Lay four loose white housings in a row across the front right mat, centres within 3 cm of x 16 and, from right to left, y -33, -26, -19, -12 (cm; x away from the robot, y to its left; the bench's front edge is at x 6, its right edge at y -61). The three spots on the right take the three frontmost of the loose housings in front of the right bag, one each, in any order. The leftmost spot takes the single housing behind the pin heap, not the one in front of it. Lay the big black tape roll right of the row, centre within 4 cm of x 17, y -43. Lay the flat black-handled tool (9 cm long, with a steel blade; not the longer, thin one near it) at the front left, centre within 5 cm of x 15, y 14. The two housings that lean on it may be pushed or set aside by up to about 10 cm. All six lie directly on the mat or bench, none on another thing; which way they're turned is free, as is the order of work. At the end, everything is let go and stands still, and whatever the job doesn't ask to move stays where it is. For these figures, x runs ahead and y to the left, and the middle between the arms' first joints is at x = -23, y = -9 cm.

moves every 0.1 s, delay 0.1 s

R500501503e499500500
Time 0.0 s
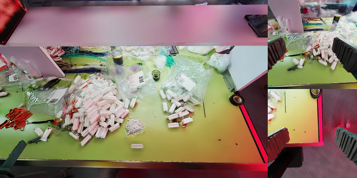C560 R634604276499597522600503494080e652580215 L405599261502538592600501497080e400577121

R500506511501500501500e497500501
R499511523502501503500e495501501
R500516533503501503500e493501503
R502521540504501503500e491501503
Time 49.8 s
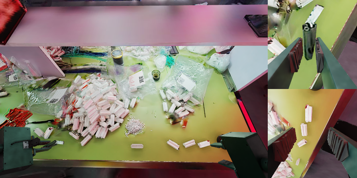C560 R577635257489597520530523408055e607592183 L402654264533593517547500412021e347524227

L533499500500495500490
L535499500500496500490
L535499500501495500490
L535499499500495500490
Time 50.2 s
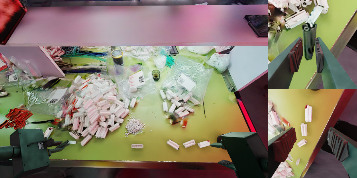C560 R577635257489597520530523408055e607592183 L417654263532593520554500416021e358522240

L534500498500495500490
L535501498500495500490
L534501497500494500490
L535502497500495500490
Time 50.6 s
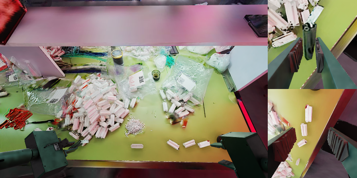C560 R577635257489597520530523408055e607592183 L434653263530592524562500421021e375523250

L535502498500495501490
L535502497500495500490
L534503497500495500490
L534504497500495500490
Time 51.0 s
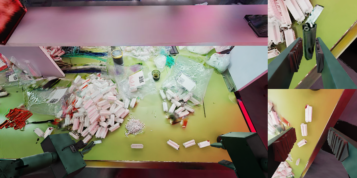C560 R577635257489597520530523408055e607592183 L447654262528593526567501426021e389525255

L522503497
L515505498500498500490
L516507499500497500490
L511510498
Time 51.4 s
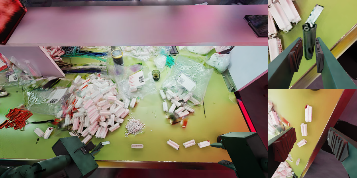C560 R577635257489597520530523408055e607592183 L456656260526593527571500430021e399528257

L503512499
L500510500
L500508500
L500506499
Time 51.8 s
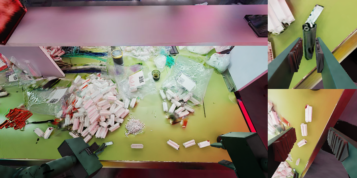C560 R577635257489597520530523408055e607592183 L458661260526593527572500430021e401532256

L500504499
L500502500499500500515
L500501500500500500515
L500500500500500500510
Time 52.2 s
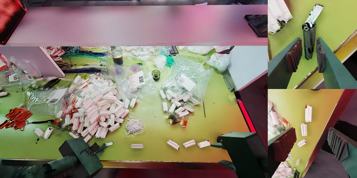C560 R577635257489597520530523408055e607592183 L458662260526593527572500430034e401533256

hold
hold
hold
L500492500
L500483500
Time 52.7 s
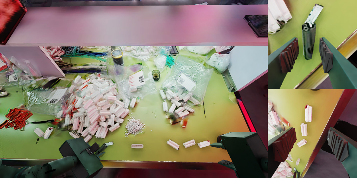C560 R577635256489597520530523408055e607592183 L458662260526593526572500430035e401533256

L500483500
L500486501
L500493501
hold
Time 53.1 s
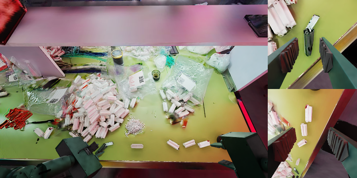C560 R577635256489597520530523408055e607592183 L459655260527593527572499430035e401528257

hold
hold
L505490509501498500500
L511480518502496499500
L516483525503495498500
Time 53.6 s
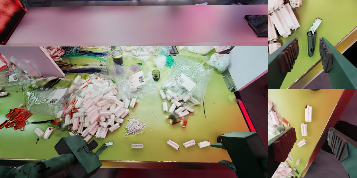C560 R577635257489597520530523408055e607592183 L459653263526593528573500432035e401526258

L518489528503494497500
L518491529503494497500
L510495516502497498500
L511496516502497498500
